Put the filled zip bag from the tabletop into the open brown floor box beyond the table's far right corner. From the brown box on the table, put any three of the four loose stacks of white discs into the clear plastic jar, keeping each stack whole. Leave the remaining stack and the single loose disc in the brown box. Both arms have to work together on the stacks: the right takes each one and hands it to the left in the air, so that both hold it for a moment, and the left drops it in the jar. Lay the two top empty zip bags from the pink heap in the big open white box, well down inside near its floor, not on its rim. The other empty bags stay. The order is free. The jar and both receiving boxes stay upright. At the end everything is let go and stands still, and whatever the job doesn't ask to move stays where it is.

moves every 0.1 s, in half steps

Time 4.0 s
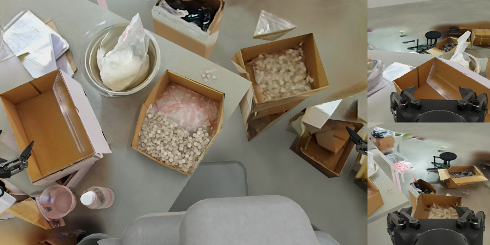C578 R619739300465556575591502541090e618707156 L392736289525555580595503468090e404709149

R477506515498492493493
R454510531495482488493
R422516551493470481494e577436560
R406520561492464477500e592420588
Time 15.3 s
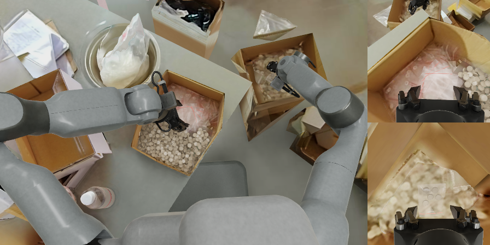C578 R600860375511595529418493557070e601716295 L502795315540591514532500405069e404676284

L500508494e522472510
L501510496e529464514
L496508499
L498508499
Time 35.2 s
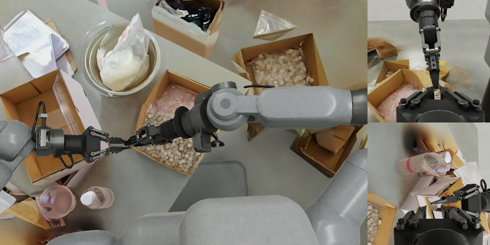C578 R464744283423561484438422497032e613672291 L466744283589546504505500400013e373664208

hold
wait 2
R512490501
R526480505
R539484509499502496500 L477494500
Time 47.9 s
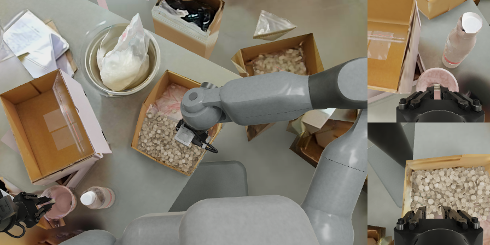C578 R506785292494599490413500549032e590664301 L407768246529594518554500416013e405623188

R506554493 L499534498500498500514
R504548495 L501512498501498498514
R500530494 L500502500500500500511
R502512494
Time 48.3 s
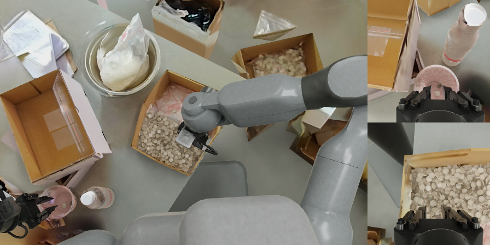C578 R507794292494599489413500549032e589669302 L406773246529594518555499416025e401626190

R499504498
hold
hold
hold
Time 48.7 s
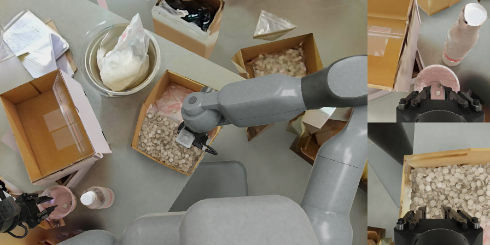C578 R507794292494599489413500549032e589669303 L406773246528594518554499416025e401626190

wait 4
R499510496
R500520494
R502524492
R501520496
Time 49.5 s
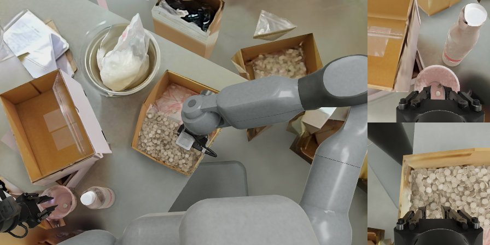C578 R506797291494599489413500549032e588671303 L406773246529594518554499416025e401626190

R499518498
R499516498
R501510496500500500476
R501504498500500500476
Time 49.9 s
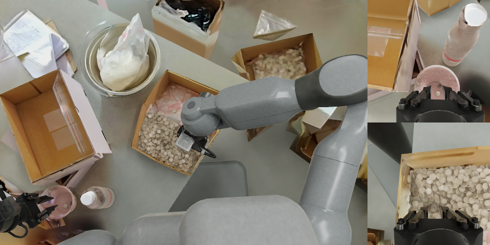C578 R506800290494599489413500549025e587673304 L406773246529594518554499416025e401626190

R500500500500500500483
R500500500500500500495
R500500500500500500495
R500500500500500500495
L501482502502502494510
L503464503503506490510
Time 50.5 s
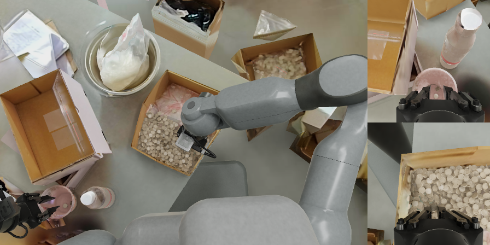C578 R506800290494599489413500549014e587673304 L408771246532593517553498415030e402625189

L494440507505508489507
Re494488498 L494426507508510486500
R500476500e500472494 L498412514510514480500
R500452500 L507404521511516476500
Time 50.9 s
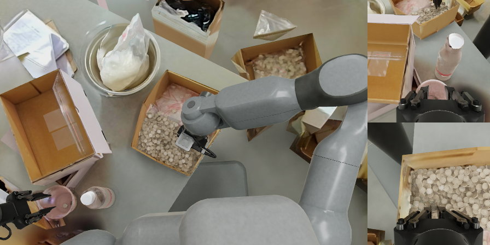C578 R506798290495599489413501549014e587670303 L410755247548586518544495410034e407623185

R480430499504494509490 L520412534511518476500
R464424496505488520490 L533424544511520474500
R442424492508482531490 L553446558512520472500
R424426491510478540490 L561462564511520474500e438556498
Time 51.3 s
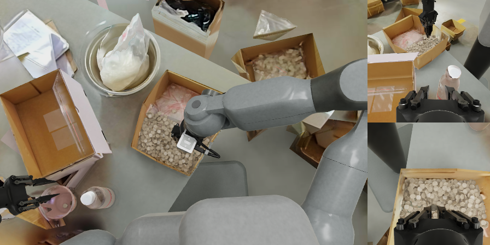C578 R497784289479597491409484539014e593665300 L420741256566574516530494405034e403627186

R417428484509476542490 L573476566509520474500e426568505
R419428484509478542490 L575482573511518474500
R421426485509478542490 L576486571509516475500
R423426485509478542490 L575488568509516475500
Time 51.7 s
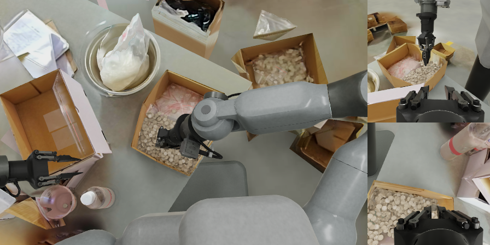C578 R479770286452587492413455521014e601666297 L436738270580559511516496401034e388641191

R431422487509476544490 L575490566509518475500
R439418487509476544490 L576492564509518475500
R454414496508480539490 L571500551507512483500
R464414494508480538490 L565508534505506491500
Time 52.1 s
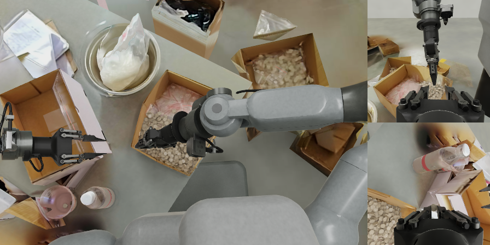C578 R467753283430570486429430503013e608669294 L451738282588547505506499400034e376658201

R475430501507486529490 L560516516504504495500
R485446502504490522490 L557522505
R493470504503496511490e517516492 L546520500
R500490506e509514496 L535514499
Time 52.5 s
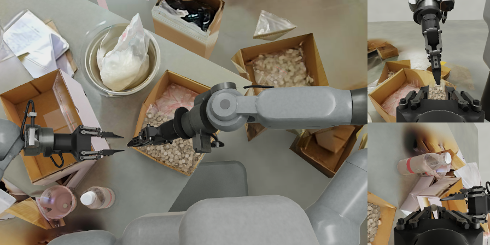C578 R464744283423561483438422497013e612672292 L461742284589545505505500400034e373666204

R501496502 L529512500
L527512499
L517506498e498504508
L506500500
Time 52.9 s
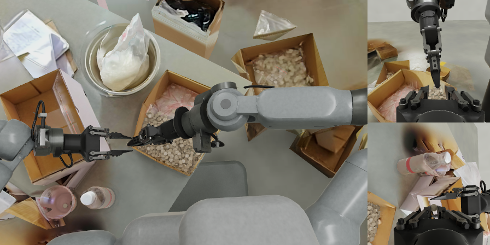C578 R464744283423561484438421497013e612672292 L466744284589545504505500400034e372669206

hold
hold
hold
hold
L498502499499500502487
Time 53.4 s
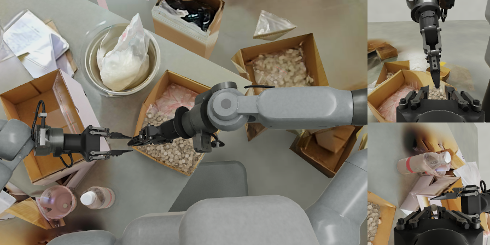C578 R464744283423561484438421497013e613672291 L466744284589545504505500400033e372668206

L498502499499498502487
L498502499500500500476
L501500498498500499483
L501500498498500499491
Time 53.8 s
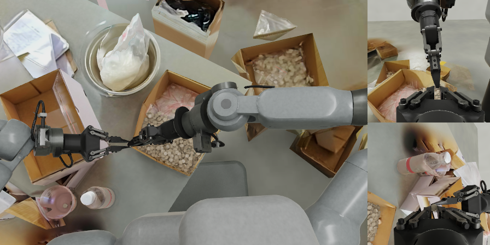C578 R464744283423561484438421497013e613672291 L466744284589545504505500400013e372668206

L500502500500500500495
L500502500500500500495
L500500500500500500495
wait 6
R500500500500500500520
R500500500500500500520
R500500500500500500516
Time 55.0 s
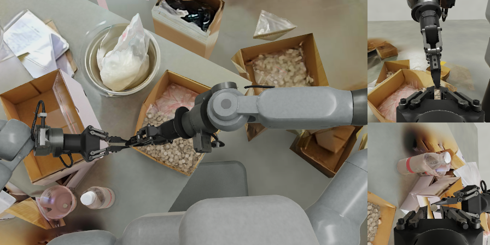C578 R464744283423561484438421497030e613672291 L466744284589545504505500400013e372668206

R500500500500500500505
hold
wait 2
R517488505
R535476508
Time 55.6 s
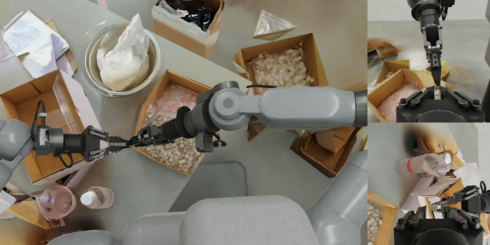C578 R466743283423562483438422497032e614672291 L466744284589545504505500400013e372668206

R568472517501504498500 L478494498
R594476522504508495500 L457488497
R617488528504514493500 L426488490498496506490
R627498527505516491500 L410486480497492510490
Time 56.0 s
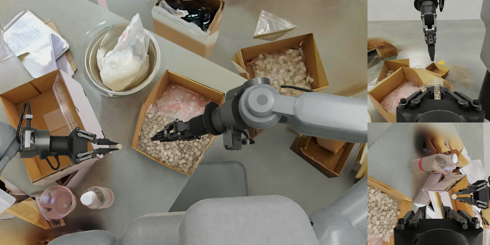C578 R486740286426566488434425498032e630672273 L456741281588547505506499400013e376658203

R631502528505518491500 L408492464494482523490
R629500529505518491500 L412498451489476534490
R629500529505518491500 L420498437486474538490
R629500529505518491500 L423500433486474536490e606390446
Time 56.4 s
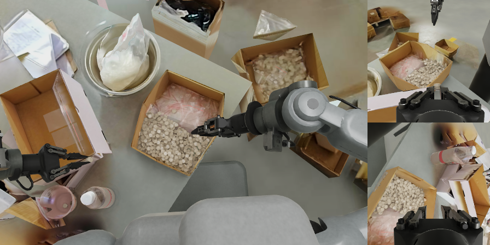C578 R512741291431572497428431503032e645680249 L437740271573566514523495403013e392635192

R622500525505518491500 L423502431488474536490e609406451
R615498525504518493500 L423502433488474536490
R592498521504514495500 L426504436488474536490
R573496520505512497500 L428508437488474536490
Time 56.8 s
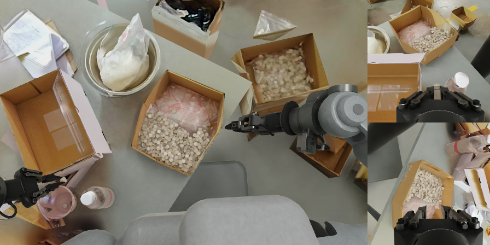C578 R533742294436577505424436508032e650690229 L421741258550585519542496409013e412620183

R538496513502506499500 L439520444486474536490
R512496508 L447530450486474536490
R501498502 L458564455492486521490
L464594457496496505490
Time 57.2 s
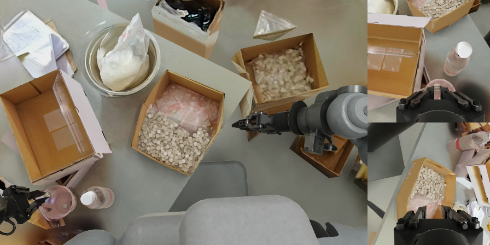C578 R536742295436577507424436509032e650693226 L409751249528594519554501416013e420616183

L481606470
L488604484
L497586489
L498566491
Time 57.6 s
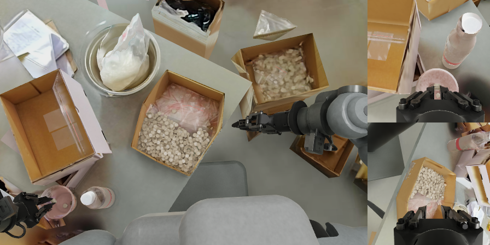C578 R537742295436577507424436509032e650693226 L407770246529594519554500416013e404624189

L497534495500498500514
L499510496500498500514
L497500497499500502511
hold
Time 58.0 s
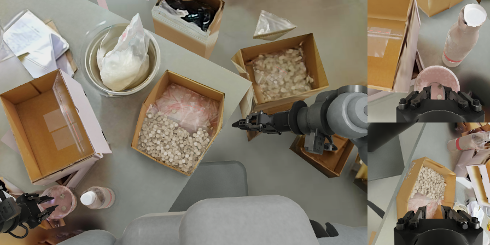C578 R537742295436577507424436509032e650693226 L407773246529594519554500416025e401626190

hold
hold
hold
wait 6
L499478502500500500507
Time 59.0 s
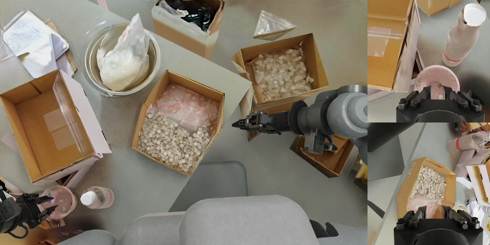C578 R537742295436577507424436509032e650693226 L406772246529594518554500416026e403625189

L498456501500500500507
L495426503500500500511
L493406502500500500507
L470396504502504501510
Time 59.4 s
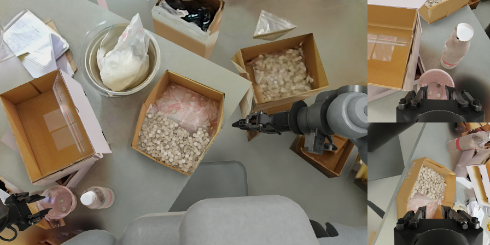C578 R537742295436577507424436509032e650693226 L406757245530594517554498416038e414618185

L449392503504508501507
L422410504505514505511
L412430503507520506508e502502492
L423452502505518504505
